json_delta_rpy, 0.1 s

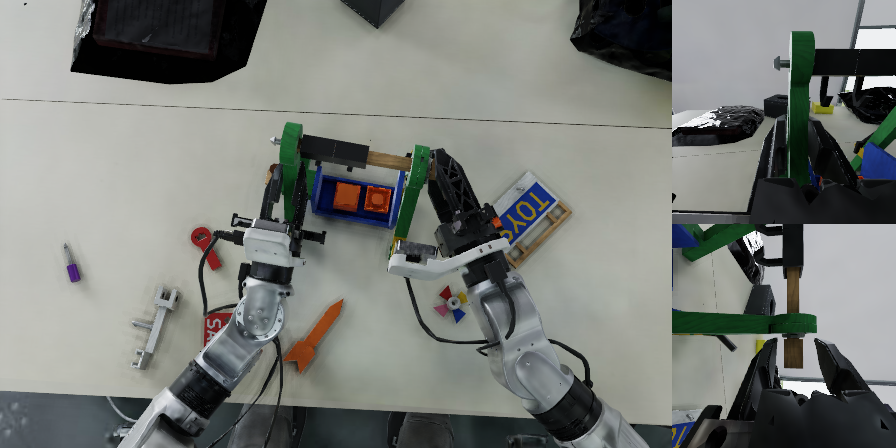R 374 -69 193, 89 45 -1, 1 0 100, 40. L 374 91 139, 97 -10 21, -11 -99 1, 16. Camera 145 19 834, 24 2 -97, 10 -100 0

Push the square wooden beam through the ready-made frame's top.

{"right": {"grip": 0.50}, "left": {"position": {"x": 0.8, "y": 0.3, "z": 0.0}, "rotation": {"roll": 0.0, "pitch": 0.0, "yaw": 0.5}, "grip": 0.49}}
